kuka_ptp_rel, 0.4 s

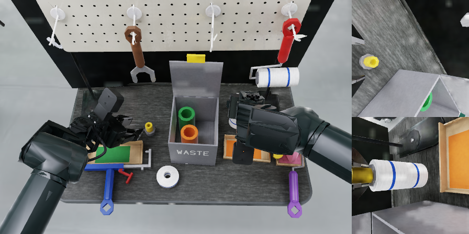R joints -56 -32 76 -80 80 -16 57, 620 -143 171, 71 -9 -70, 12 99 0, 22. L joints -24 24 -26 -76 5 37 -37, 580 170 94, 50 -51 -70, -72 -69 0, 48. Camera 145 -1 865, 52 5 -85, 1 -100 -5

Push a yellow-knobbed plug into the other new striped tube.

R: GRIP(0.0)
L: PTP_REL {A1 -1.38, A2 -1.74, A3 -0.73, A4 4.10, A5 -0.66, A6 -2.23, A7 0.46}
L: GRIP(49.7)
